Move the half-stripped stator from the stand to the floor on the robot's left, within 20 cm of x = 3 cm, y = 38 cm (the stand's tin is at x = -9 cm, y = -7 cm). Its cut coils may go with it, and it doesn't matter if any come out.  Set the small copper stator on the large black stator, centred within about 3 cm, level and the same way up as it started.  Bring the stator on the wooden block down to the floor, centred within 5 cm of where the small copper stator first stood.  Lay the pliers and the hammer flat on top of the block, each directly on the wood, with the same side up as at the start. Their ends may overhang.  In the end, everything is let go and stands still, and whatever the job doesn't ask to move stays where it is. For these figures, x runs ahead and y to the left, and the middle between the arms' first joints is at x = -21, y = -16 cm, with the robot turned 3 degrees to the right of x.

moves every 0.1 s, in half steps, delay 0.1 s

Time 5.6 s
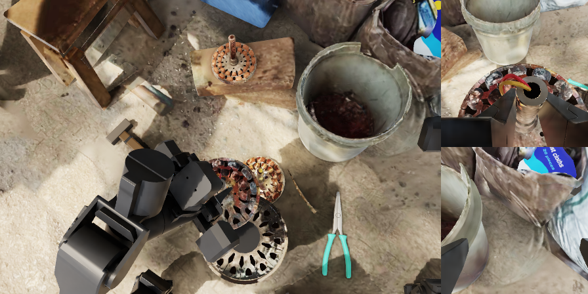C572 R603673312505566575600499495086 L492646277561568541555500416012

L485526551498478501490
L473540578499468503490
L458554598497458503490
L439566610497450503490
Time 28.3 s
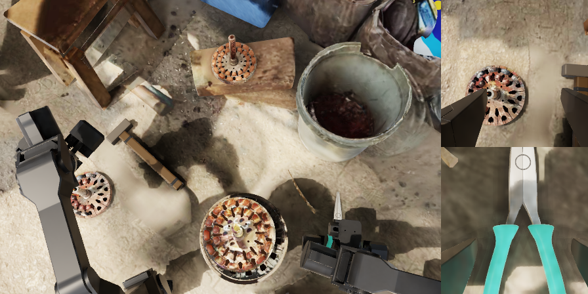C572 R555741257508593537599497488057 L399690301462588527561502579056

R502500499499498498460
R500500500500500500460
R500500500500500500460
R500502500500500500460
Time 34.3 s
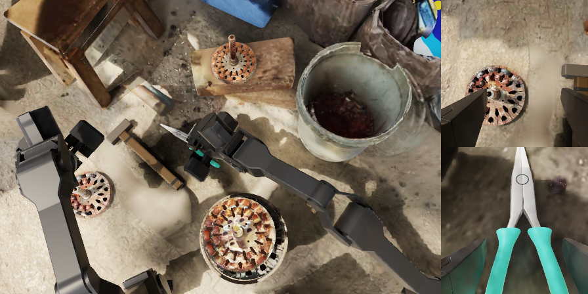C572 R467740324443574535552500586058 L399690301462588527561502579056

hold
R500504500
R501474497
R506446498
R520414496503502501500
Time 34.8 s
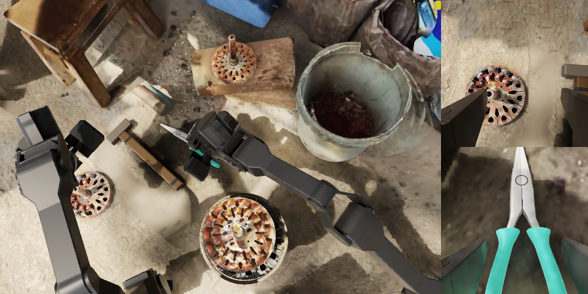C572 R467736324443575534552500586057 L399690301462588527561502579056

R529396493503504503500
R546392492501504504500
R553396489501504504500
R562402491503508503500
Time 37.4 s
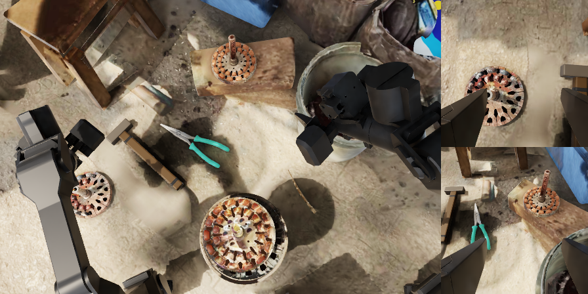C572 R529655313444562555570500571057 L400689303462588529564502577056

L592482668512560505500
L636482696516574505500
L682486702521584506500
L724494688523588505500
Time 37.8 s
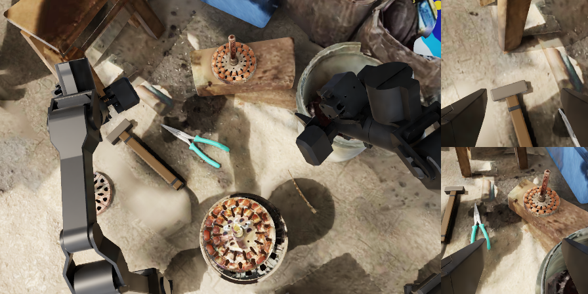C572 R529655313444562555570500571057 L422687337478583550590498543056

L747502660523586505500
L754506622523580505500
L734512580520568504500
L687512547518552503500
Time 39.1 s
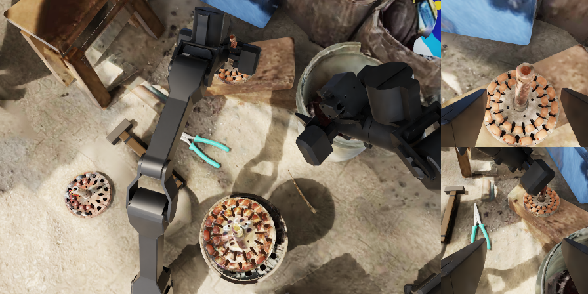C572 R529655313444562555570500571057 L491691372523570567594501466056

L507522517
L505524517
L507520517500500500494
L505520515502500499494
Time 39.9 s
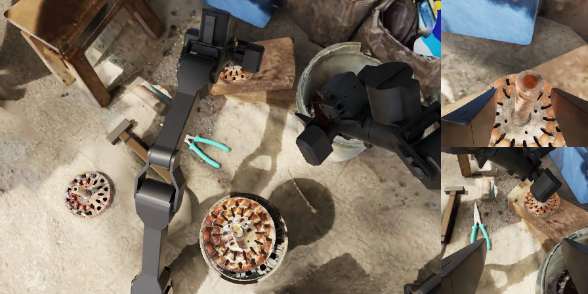C572 R529655313444562555570500571057 L494700378523570567594501466042

L503514510500500500460
L499504504500500500465
L500498500500500500477
L500498500500500500488
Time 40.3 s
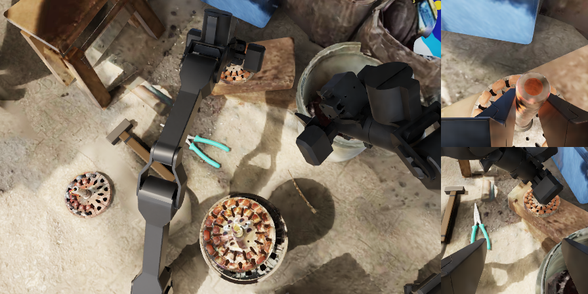C572 R529655313444562555570500571057 L494702379523571567594501466013

L500498500500500500488
L500500500500500500488
L498476488
L498454475500504500490
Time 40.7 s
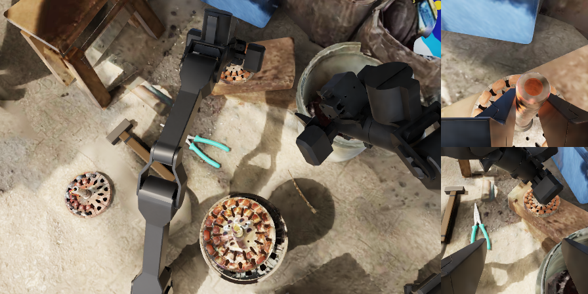C572 R529655313444562555570500571057 L494702379523571567594501466013

L499436450500508500490
L498418429504508499490
L499420433506508498490
L498428448508508498490
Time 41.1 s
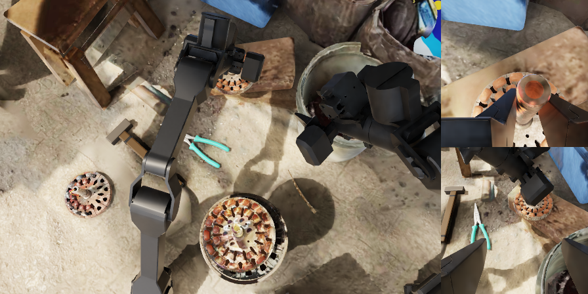C572 R529655313444562555570500571057 L494695368525574562593501463012

L500456473506504498490
L498478492
L499482503
L501482502
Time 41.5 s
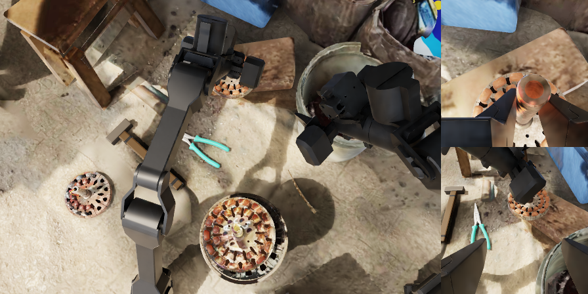C572 R529655313444562555570500571057 L494690363527574562592501460012

L501478502506500498490
L501480502
L501484502
L500490500
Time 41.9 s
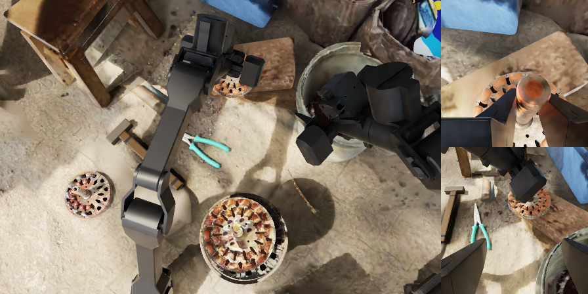C572 R529655313444562555570500571057 L494688363527573563592501460012

L500496500
hold
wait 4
L501502497
L507508489500506500490
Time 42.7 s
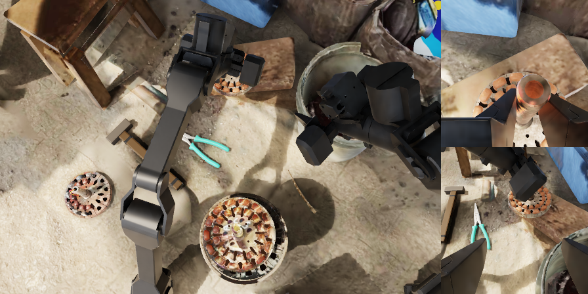C572 R529655313444562555570500571057 L494688363527572564592501460012

L516516478500512500490
L525526467498518501490
L532532456498522501490
L535538445498526501490
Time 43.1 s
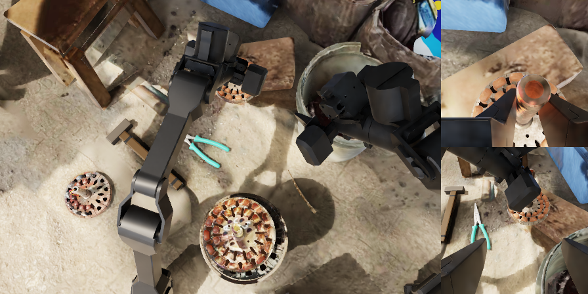C572 R529655313444562555570500571057 L498692357533573560587501451012

L536544434498528501490
L537550425498530501490
L534552418500532500490
L529554413500534500490
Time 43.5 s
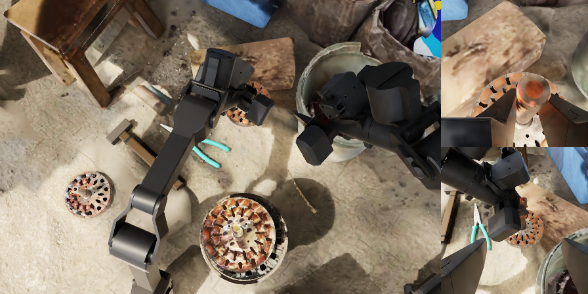C572 R529655313444562555570500571057 L504701343545573551575500434012

L525554408500532500490
L520556405500532500490
L514552407502530499490
L512548414501528497490
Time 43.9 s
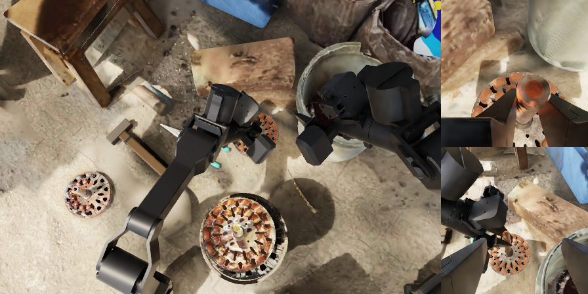C572 R529655313444562555570500571057 L508711324555573541559500419012

L509542424501524497490
L503536436499518498490
L501528451499514498490
L501516470499510498490
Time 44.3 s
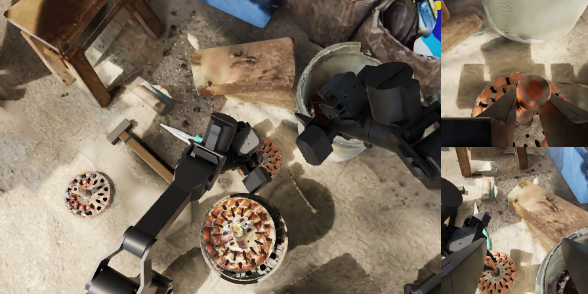C572 R529655313444562555570500571057 L509717312561572534549499413012

L502506487
L503502497
hold
hold
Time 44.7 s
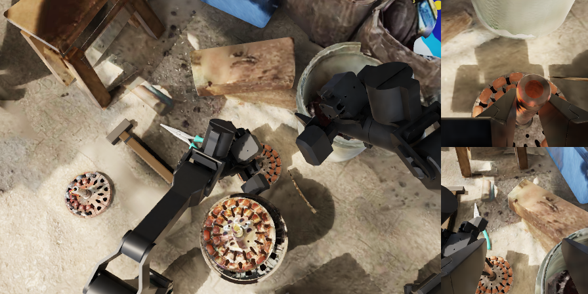C572 R529655313444562555570500571057 L509717310563571533547500412012

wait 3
L499512496
L494524496
L495522497
L498516501
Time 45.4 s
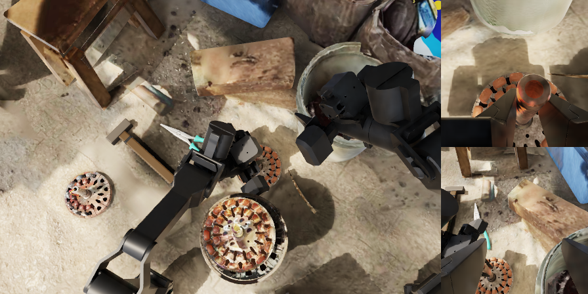C572 R529655313444562555570500571057 L509720309563570532546499411012

L499512498499500503540
L497506499499498503540
L497506499498498501538
L494516496497498503517
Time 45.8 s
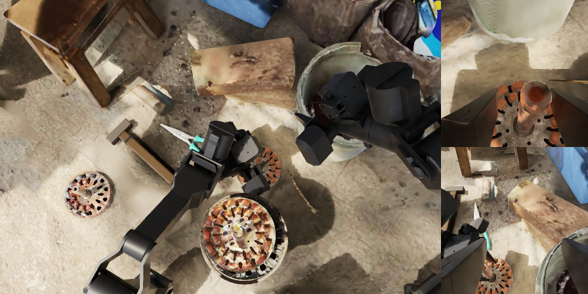C572 R529655313444562555570500571057 L510718310565568534546501411048

L494516496
L494516496
L497510497
L499482498
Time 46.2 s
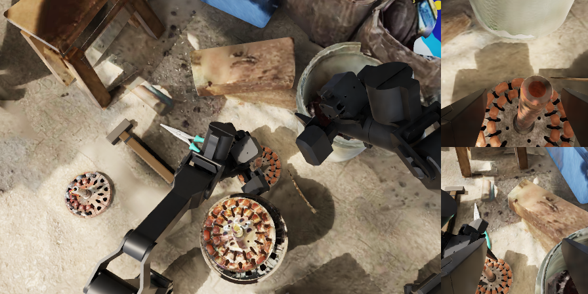C572 R529655313444562555570500571057 L510719309564569534546500411057

L501450502499498503500
L511422513496486508500
L522408522492476513500
L530422528490470516500
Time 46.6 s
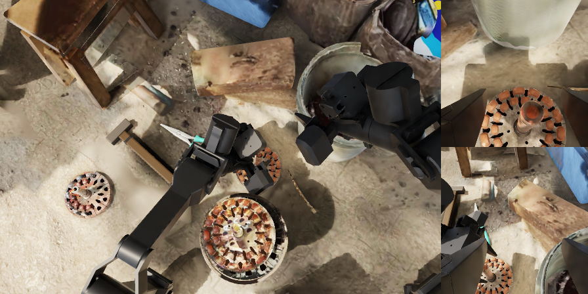C572 R529655313444562555570500571057 L512706312557573537553501416057

L531442530488468516500
L525466526490472514516
L521476520491478511516
L511492513496488506508
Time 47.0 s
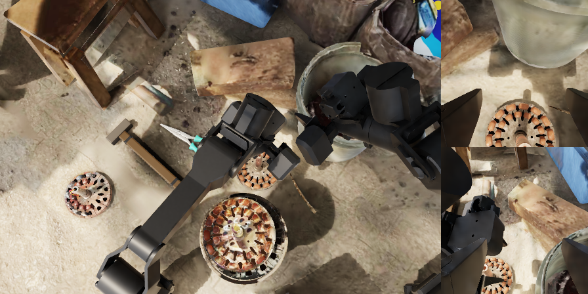C572 R529655313444562555570500571057 L517698316544580541567501426070

L504498505
hold
hold
hold
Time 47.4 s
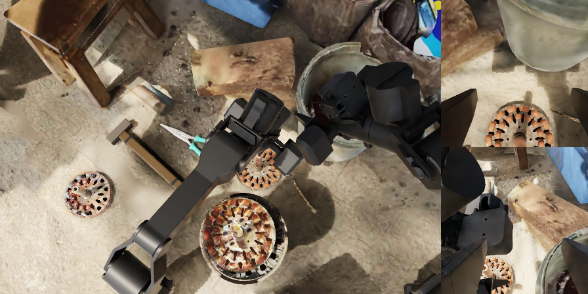C572 R529655313444562555570500571057 L518697317541582541570501428072

hold
L498504501
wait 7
L498502501498498501500
L492506502496494499500
L485512507491484499500
L478522509485474500500
L470528512484466501500
L463530514482460502500
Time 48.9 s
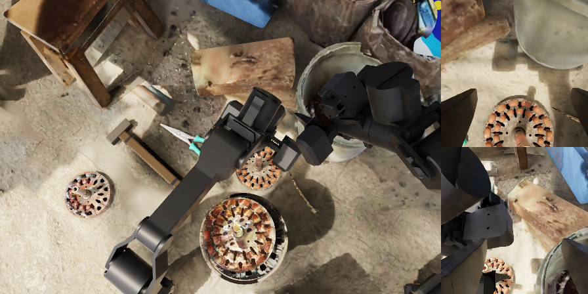C572 R529655313444562555570500571057 L514700319536584540578497437072

L457536516479454500500
L452538515479448500500
L447538513480442502500
L444540514482438502500
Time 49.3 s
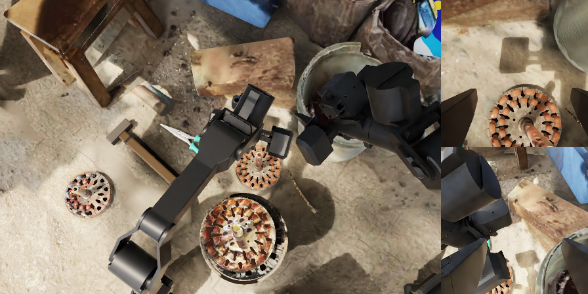C572 R529655313444562555570500571057 L504708322519591538596491473072

L440542511482436502500
L438538509484434503500
L437538506487434504500
L439534505489436506500
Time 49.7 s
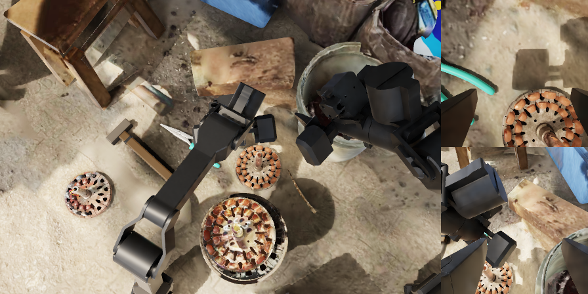C572 R529655313444562555570500571057 L493715323503594533599492513072

L438532503491436505500
L439530501494438506500
L443526499496442508500
L447522498497446509500
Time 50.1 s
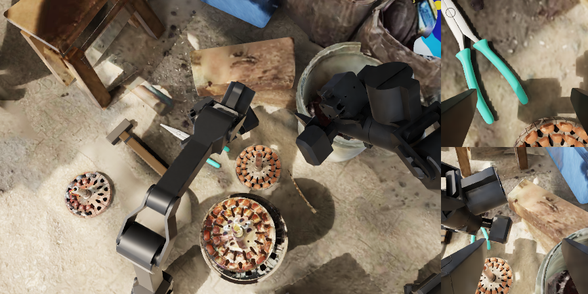C572 R529655313444562555570500571057 L479722324484595525582499558072

L453518498501452508500
L457514497502456508500
L463514497502462506500
L472512497500470506500
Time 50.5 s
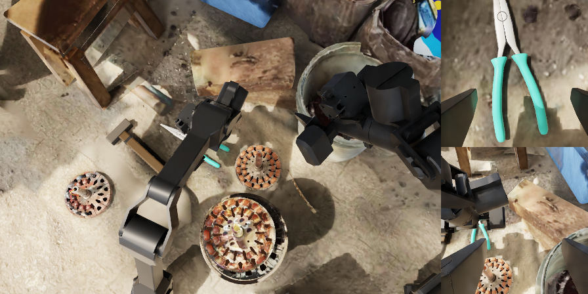C572 R529655313444562555570500571057 L471725323471594519560502580072

L479506498501480504500
L487502498501488502500
L495502497
hold
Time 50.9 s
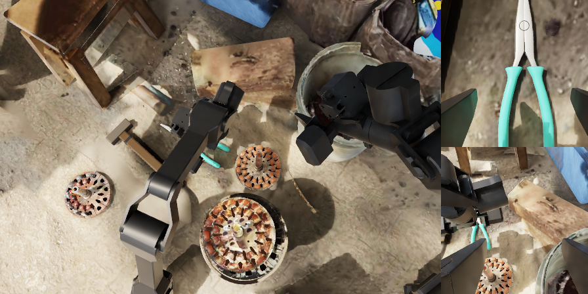C572 R529655313444562555570500571057 L468726322468593516552503585072

hold
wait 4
L499510503
L499520504
L497526505
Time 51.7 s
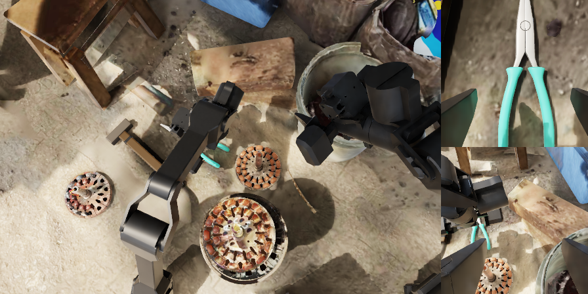C572 R529655313444562555570500571057 L468728323468593516552503586072

L497526505
L497526503
L499524503
L497526503
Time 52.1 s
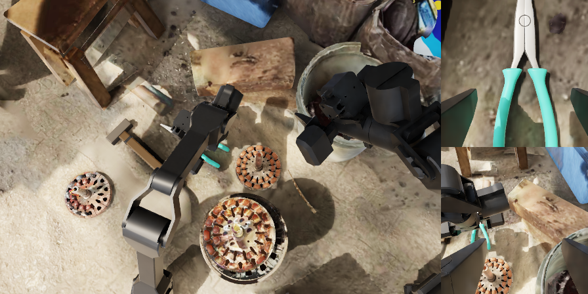C572 R529655313444562555570500571057 L467733323468593516551503586072

L497524505
L497524503
L498526501
L496526501
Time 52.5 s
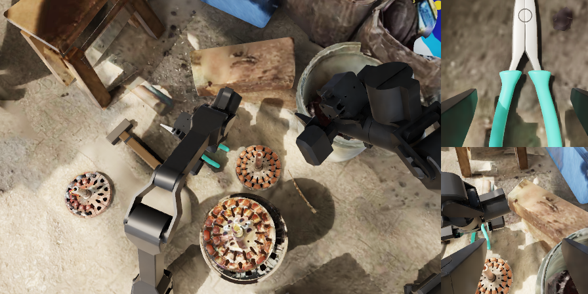C572 R529655313444562555570500571057 L467738324468593516551503586072

L497526503
L497514503500500500460
L498506501500500500460
L500500500500500500460
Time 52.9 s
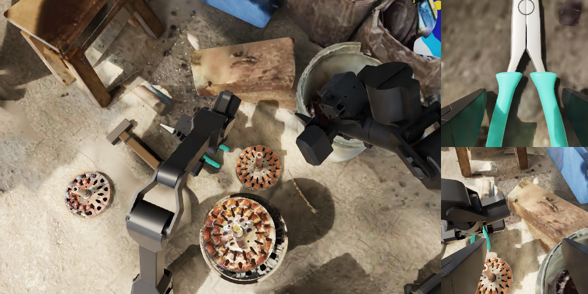C572 R529655313444562555570500571057 L466741324468593516551503586044

L499500498500502500460
L500500500500500500460
L499500498500500500460
L501480508500508500490
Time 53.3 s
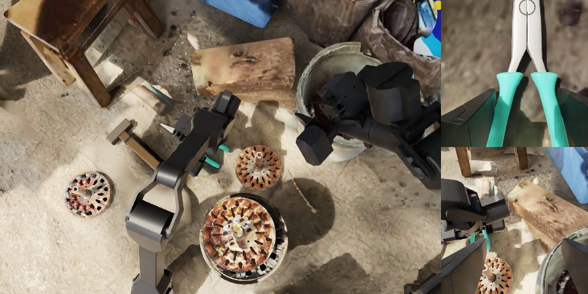C572 R529655313444562555570500571057 L466741324468593516552503585043

L498462513501516502490
L496446527503526501490
L496444533503534501490
L497448537503538503490
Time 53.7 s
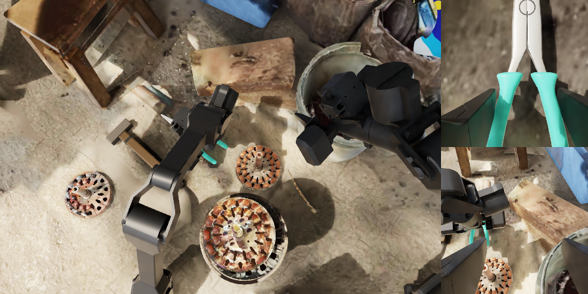C572 R529655313444562555570500571057 L466734327469593520562504578043

L497450537503540503490
L495454537503540501490
L496452539504538501490
L495456535504538501490
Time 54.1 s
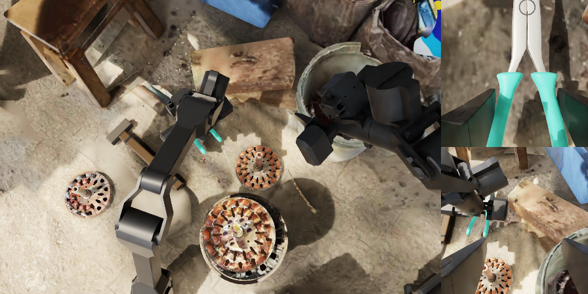C572 R529655313444562555570500571057 L465725335475593528581504558043

L496458535504538501490
L499466530503532501490
L497472524503524501490
L498484513502512499490
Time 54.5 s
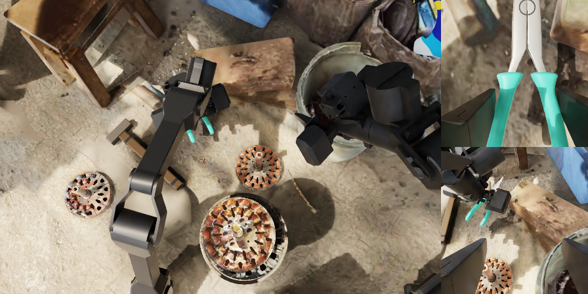C572 R529655313444562555570500571057 L464718342483592535593503536043

L499494504
hold
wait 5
L509498510502504499490
L531494536506518498490
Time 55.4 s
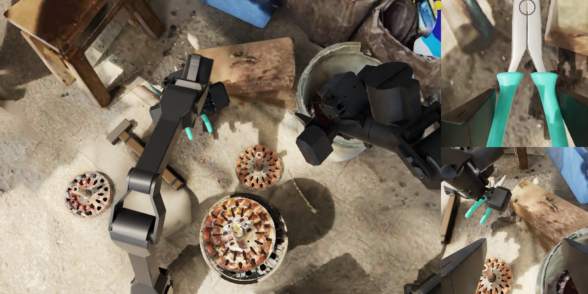C572 R529655313444562555570500571057 L464717343484592536594503534043

L560490569512534498490
L584488593518550498490
L598486603523556499490
L601486598525558500490
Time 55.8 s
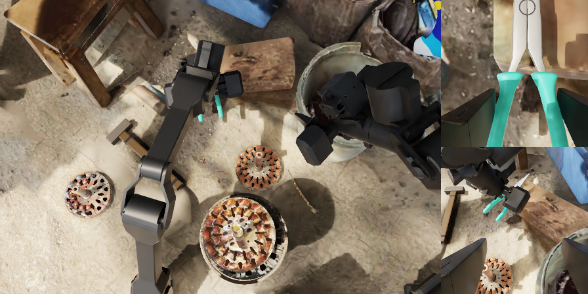C572 R529655313444562555570500571057 L480716360499587548600499504043

L596484585526554502490
L577488563522544503490
L548492539513528502490
L519496515507510502490
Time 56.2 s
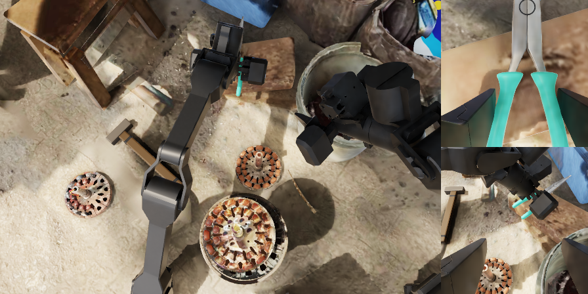C572 R529655313444562555570500571057 L495714373514581558597501475043

hold
hold
hold
hold
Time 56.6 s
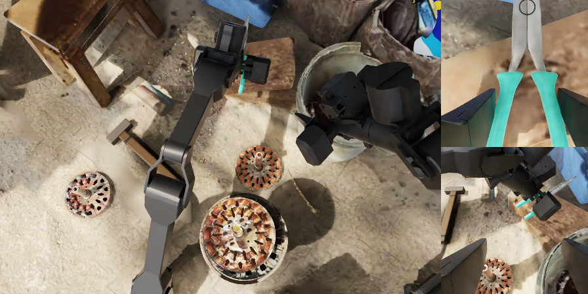C572 R529655313444562555570500571057 L496714374515580559596502473043

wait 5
L498510501
L500520500
L500524500
L498524501
L500522500
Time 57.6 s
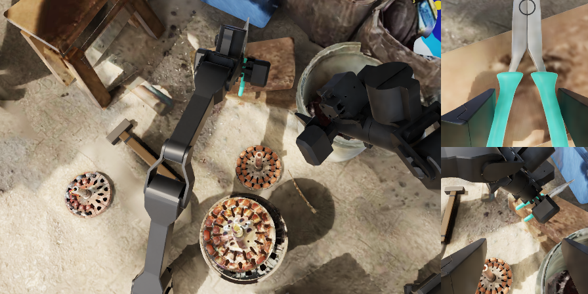C572 R529655313444562555570500571057 L496718374515580559596502473043

L500524500
L500516500
L500516500
L500514500498502501515
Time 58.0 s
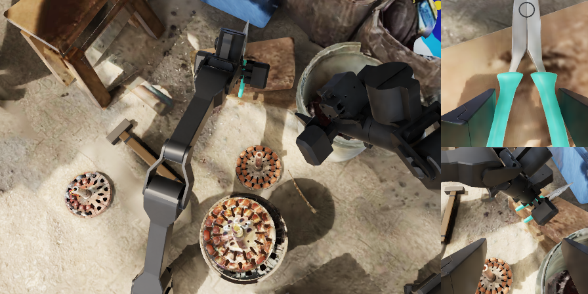C572 R529655313444562555570500571057 L496720374515579560596502473043

L499510498498502501515
L499508498498500501514
L499506498
hold
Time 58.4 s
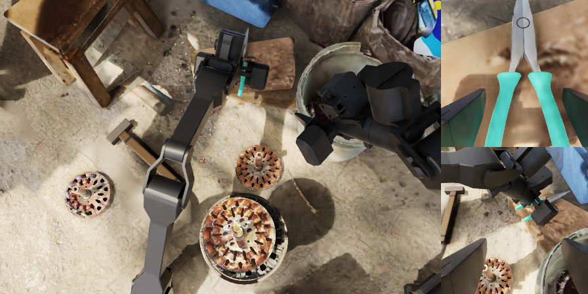C572 R529655313444562555570500571057 L496721374515579559596502473057

hold
hold
L500504500
L496486493504498499500
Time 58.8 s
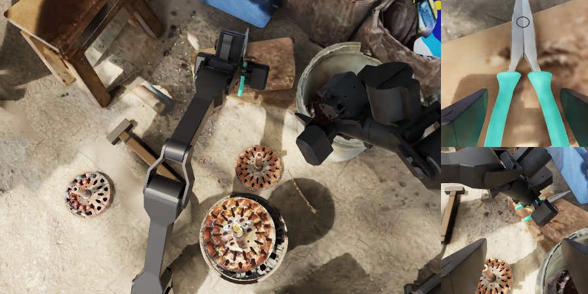C572 R529655313444562555570500571057 L496722374515579559596502473055

L493468483508498498500
L486460477515494495500
L484458476523490495500
L482468476527488493500
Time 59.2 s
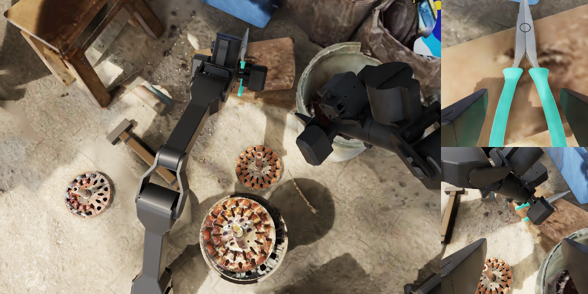C572 R529655313444562555570500571057 L493715370515573567597502477055

L485472480529490493500
L487482485523492495505
L491486490518494496505
L496492495508496499500
